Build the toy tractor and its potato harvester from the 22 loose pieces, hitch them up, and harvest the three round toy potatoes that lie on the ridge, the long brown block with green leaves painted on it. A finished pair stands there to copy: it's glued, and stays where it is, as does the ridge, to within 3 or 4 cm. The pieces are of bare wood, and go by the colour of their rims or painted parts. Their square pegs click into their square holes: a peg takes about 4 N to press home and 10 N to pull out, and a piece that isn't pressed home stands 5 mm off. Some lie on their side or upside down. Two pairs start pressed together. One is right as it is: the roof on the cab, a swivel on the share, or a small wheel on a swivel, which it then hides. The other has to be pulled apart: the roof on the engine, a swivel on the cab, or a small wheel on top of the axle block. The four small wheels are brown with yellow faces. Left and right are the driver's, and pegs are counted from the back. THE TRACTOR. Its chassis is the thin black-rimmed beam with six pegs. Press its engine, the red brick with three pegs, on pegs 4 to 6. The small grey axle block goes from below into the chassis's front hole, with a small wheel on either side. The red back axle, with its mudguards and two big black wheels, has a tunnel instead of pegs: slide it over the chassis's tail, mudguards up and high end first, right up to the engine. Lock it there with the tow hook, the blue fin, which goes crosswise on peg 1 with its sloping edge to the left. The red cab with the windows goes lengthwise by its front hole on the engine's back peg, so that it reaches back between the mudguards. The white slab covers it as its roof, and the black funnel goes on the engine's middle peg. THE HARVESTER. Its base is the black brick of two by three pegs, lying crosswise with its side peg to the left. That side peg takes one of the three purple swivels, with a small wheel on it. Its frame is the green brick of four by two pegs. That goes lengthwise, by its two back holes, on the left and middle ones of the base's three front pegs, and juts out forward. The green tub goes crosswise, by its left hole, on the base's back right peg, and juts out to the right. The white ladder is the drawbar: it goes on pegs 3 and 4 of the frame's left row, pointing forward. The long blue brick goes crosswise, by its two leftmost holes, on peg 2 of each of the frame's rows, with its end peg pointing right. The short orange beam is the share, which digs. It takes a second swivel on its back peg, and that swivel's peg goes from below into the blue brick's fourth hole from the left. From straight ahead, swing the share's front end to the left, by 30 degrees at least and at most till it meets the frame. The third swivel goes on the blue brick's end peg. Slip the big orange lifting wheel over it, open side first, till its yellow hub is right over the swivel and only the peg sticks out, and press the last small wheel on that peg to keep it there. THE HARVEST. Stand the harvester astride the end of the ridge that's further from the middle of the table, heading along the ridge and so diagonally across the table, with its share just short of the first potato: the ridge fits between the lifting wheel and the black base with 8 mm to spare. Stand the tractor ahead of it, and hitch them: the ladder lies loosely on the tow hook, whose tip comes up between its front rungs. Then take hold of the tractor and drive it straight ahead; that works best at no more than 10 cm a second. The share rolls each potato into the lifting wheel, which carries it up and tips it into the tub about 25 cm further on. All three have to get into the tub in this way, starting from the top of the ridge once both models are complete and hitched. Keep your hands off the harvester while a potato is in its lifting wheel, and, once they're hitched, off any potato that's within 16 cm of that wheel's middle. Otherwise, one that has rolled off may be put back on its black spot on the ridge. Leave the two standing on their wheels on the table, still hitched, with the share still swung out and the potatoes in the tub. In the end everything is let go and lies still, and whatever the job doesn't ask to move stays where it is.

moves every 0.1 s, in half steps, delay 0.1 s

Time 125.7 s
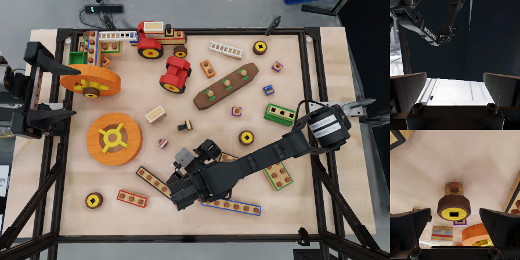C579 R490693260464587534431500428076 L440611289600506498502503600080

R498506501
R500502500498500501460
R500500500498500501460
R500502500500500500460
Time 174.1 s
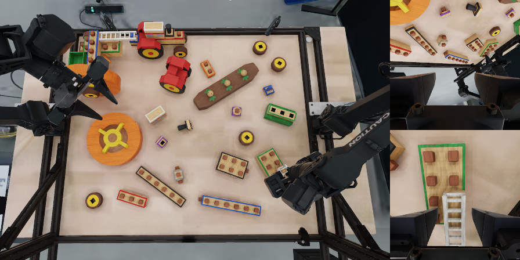C579 R571693248498600497590503544051 L444642287563566459573467560054

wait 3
R496470499
R492440500
R473416500497500503500
R458414500496500505500
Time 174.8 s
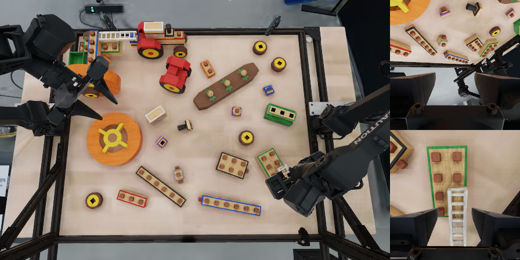C579 R569683248498600497590503544051 L444642287563566459573467560054

R447410503493500508500
R449410510494500507500
R453410519496500507500
R456410522495500509500
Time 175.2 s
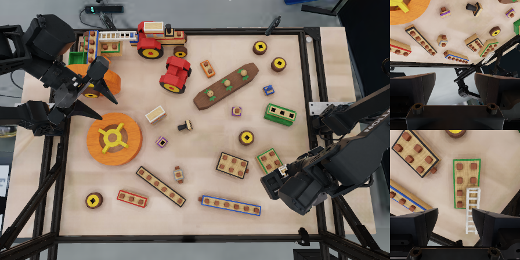C579 R560668249494600493589509544051 L444642287563566459573467560054

R460410530497500510500
R465408534497500510500
R475418536497500510500
R482428534498500508500
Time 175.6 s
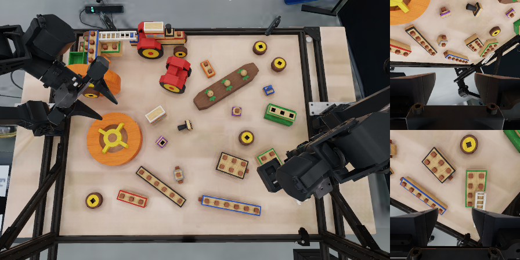C579 R552650255487599490588516544051 L444642287563566459573467560054

R490460520
R498486508
hold
hold
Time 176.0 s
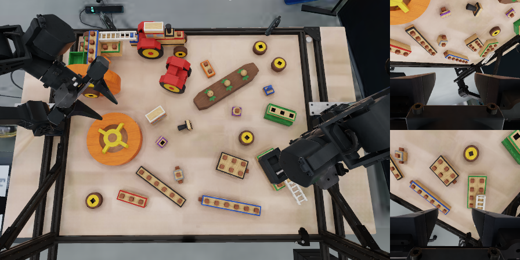C579 R550643258485598490588518544051 L444642287563566459573467560054

hold
L502500501502502499500
L510506503507504498500
L517514507514508496500
L526522512522514496500
